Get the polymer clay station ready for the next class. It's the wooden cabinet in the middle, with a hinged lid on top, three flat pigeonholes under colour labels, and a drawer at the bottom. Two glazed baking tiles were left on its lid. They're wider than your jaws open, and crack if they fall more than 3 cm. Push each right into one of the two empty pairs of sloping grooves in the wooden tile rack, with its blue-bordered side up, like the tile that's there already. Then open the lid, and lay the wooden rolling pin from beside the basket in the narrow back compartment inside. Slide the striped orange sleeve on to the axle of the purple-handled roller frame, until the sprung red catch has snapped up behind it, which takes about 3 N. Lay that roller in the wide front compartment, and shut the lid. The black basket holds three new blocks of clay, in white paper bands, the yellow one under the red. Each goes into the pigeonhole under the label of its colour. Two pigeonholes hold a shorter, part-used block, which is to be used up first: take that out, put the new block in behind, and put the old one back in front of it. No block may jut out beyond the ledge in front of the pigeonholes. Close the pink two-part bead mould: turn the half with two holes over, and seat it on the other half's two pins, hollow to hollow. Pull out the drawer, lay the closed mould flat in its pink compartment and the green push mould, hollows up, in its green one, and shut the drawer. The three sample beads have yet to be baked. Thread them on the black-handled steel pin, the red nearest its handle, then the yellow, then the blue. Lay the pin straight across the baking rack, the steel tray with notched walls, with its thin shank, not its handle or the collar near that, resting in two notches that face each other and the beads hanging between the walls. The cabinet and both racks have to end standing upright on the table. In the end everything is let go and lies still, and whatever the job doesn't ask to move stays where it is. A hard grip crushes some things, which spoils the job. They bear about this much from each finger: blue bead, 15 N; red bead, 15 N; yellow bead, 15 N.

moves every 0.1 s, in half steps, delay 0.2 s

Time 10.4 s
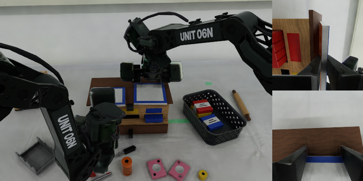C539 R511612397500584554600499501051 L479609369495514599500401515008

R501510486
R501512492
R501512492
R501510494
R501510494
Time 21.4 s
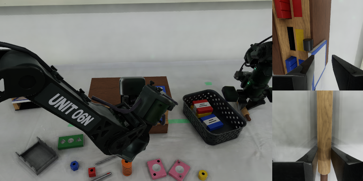C539 R597641394501599510600499500019 L503605361497539592500408539025

L538512501
L516506503
L504502502
hold
hold
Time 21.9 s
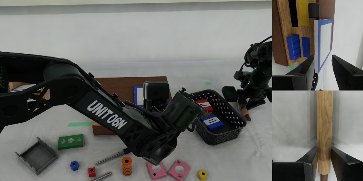C539 R597641394501599510600499500019 L512607362498539592500408539025

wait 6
L497510508524500500500
L495520516546498500500
L492518523540498501500
L495508530522498502500
L497506534506498501500
L499502532
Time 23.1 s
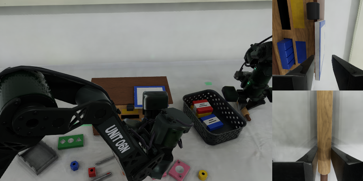C539 R597641394501599510600499500019 L511610366498516599501401516025

L500492518500502500490
L501488508500502500490
L500490502500500500491
L502492500
L502496500500500500484
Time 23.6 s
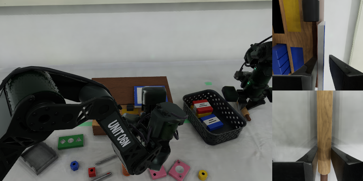C539 R597641394501599510600499500019 L511610371498515599501401515016

L500496498500500498486
L500496500502500498492
L500502500500500500492
L500502500500500502492
hold
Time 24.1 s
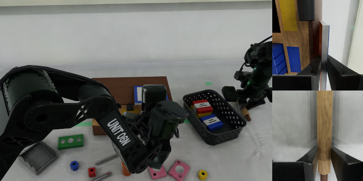C539 R597641394501599510600499500019 L511609371498515599500401515008

hold
hold
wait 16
L482476500
L466450503498498500492
L423462511494496499492
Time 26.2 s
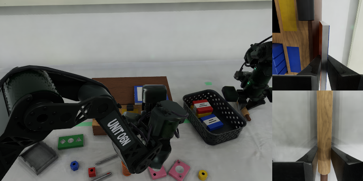C539 R597641394501599510600499500019 L510608371498515599501401515008

L388480516492496497492
L370496519490496499492
L374492519490494497492
L374488519490494497492
L372490517490494499492
